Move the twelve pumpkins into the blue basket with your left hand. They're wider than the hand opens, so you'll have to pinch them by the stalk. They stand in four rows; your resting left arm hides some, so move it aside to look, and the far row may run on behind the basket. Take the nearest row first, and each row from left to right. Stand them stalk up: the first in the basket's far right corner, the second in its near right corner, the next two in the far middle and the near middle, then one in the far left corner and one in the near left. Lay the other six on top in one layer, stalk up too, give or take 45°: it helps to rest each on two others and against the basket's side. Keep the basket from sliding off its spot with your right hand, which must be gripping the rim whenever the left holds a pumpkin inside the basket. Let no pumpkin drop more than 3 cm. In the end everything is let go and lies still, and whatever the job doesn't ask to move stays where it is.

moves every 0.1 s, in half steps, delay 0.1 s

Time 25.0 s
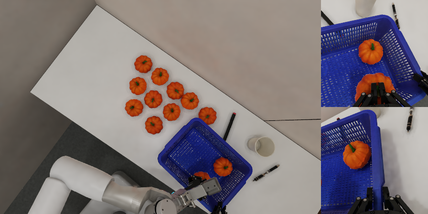C585 R567735169535559573568537437017e511717050 L548717197566574513544477413005e427680212

L552536470500510500496
L543548475500510502496
L534558482500508502496
L517542492
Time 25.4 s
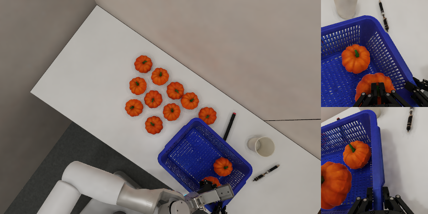C585 R567735169535559573568537437017e511717050 L558723191567573508536477410005e435680208

L504544498
L502546500
L498550500498502502496
L500534500
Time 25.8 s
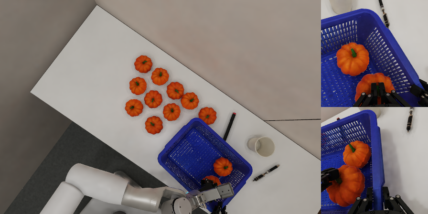C585 R567735169535559573568537437017e511717050 L560731190567574507535477409005e436682206

L498528504
L498526502
L498526500
L498524502
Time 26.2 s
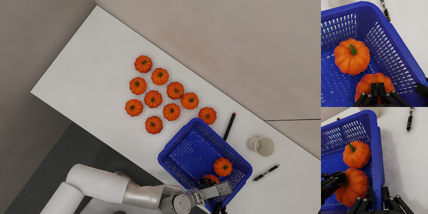C585 R567735169535559573568537437017e511717050 L560736190567574506534477409005e436684206

L498522500
L498522502
L500520502
L498518502
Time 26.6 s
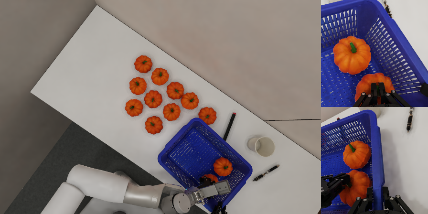C585 R567735169535559573568537437017e511717050 L560739190567574506534477409005e436685205

L498512502500498502520
L498508502500498502520
L498506500500500500515
L498506502
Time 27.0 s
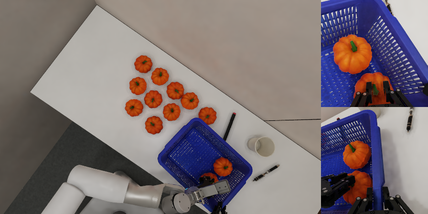C585 R567735169535559573568537437017e511717050 L560740190567574507534477409022e436685205

L498506502
L498506502
L498506502
L498506502
L498506502
L498504502
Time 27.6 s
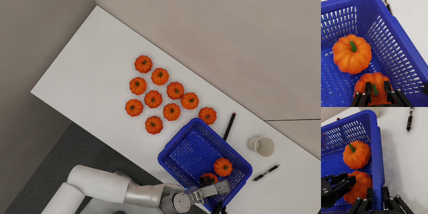C585 R567735169535559573568537437017e511717050 L560741190567574506534477409023e436685205

L500502504
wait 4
L500482500
L500462500
L489436509500498500500
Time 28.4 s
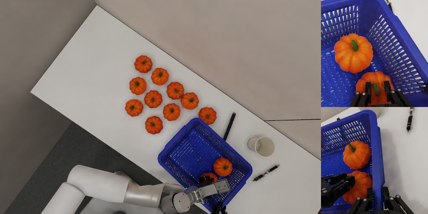C585 R567735169535559573568537437017e511717050 L560739190566574507535477409023e436685205

L478426520
L466438530504498498500
L458456537504498498500
L451476539504496498500
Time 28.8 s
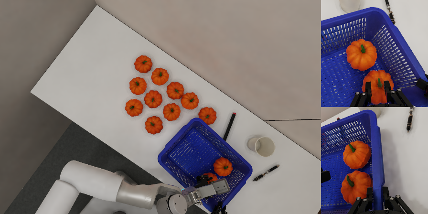C585 R567735169535559573568537437017e511717050 L554728195566575509537478410023e431681209

L451480545504494498500
L449488541502496500500
L447494542502496500500e447508510
L445500540504496500500e447510508
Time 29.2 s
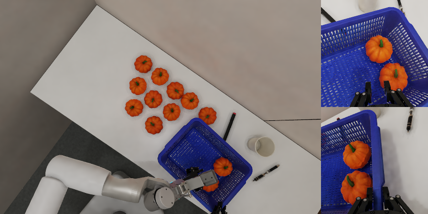C585 R567735169535559573568537437017e511717050 L544725204566574513540480410023e421680214

L445502538504494500500
L447500540504494502500
L447500542504494500500
L447500542504494500500
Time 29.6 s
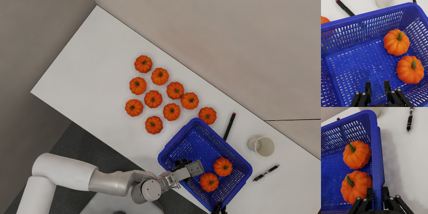C585 R567735169535559573568537437017e511717050 L533725213565574518544483412023e410680215

L447502542504494502500
L447500540504494500500
L445502540504492500500
L445502542504492502500
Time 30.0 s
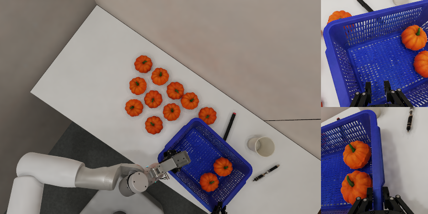C585 R567735169535559573568537437017e511717050 L522725222563574523548486414023e399678216

L447500542504494502500
L447500542504494502500e453496493
L447502542504494502500e453498491
L447502540504494500500
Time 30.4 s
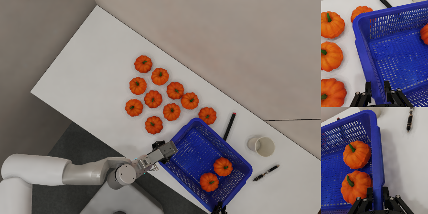C585 R567735169535559573568537437017e511717050 L511726232560574529553489416023e389676216

L445502542504492502500
L447502540504492502500
L449500541504494500500
L447500542504494502500
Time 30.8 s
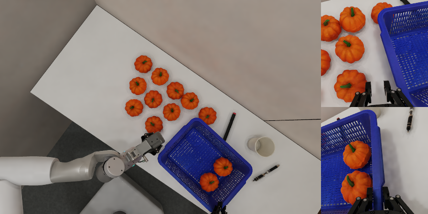C585 R567735169535559573568537437017e511717050 L500726241558574534557492418023e380674214

L445500544504494502500
L447500542504494502500
L445502542504494502500
L447502542504494502500
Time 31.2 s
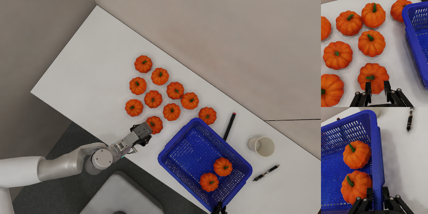C585 R567735169535559573568537437017e511717050 L489726250555574538561496421023e372670212

L447504544504494502500
L446504546502494502500
L444504546502494502500
L467502528
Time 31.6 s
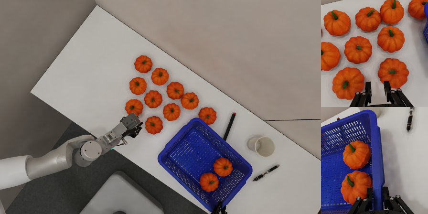C585 R567735169535559573568537437017e511717050 L478727258553574541564498423023e366666209

L471504523502496502500
L471504523
L467506528
L478504520
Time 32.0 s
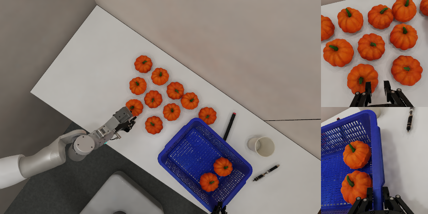C585 R567735169535559573568537437017e511717050 L472727264551574543565499424023e362663208

L482506514500496500500
L485508510
L483510510
L485508510
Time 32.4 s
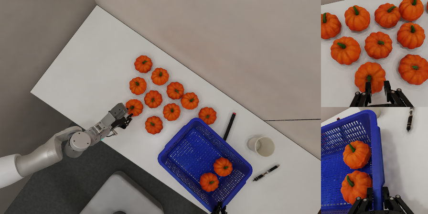C585 R567735169535559573568537437017e511717050 L469728267551574544566499425023e361662207

L487508511
L489508509
L487508509
L491504505
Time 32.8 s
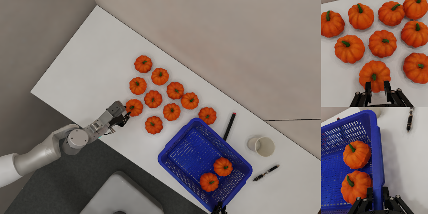C585 R567735169535559573568537437017e511717050 L467730268551574544566499425023e360662207

L496502504
hold
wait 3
L509524507
L519548514
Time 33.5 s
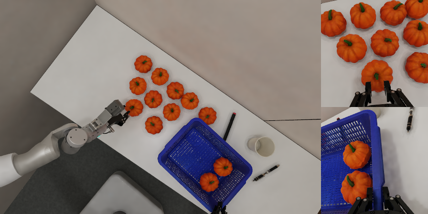C585 R567735169535559573568537437017e511717050 L466731270551574544566499425023e361662207

L521554510
L517546512
L513532510
L507524505
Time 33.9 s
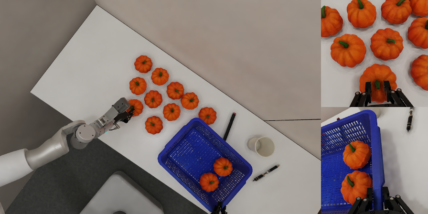C585 R567735169535559573568537437017e511717050 L470740272551574544566499425023e365667209

L506514503
L504510502
L504506502502500500476
L500504500500500502476
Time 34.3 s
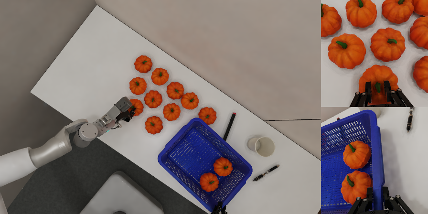C585 R567735169535559573568537437017e511717050 L471742273551574544566499425018e367669209

L500504498500500502488
L500502498500500500495
hold
hold
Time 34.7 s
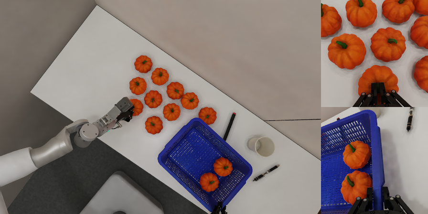C585 R567735169535559573568537437017e511717050 L471742273550574545566500425005e367669210

L500490498
L500480498
L511458493
L521440490
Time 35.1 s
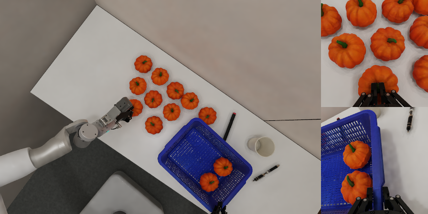C585 R567735169535559573568537437017e511717050 L471741273550575544566500425005e367668210

L540424480
L551414474
L553424474
L543438479
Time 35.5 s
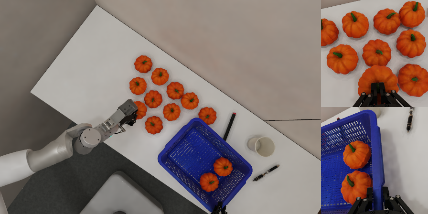C585 R567735169535559573568537437017e511717050 L477727269549575544567500426005e368667211

L523468489
L513484495
L502496498
L502496500
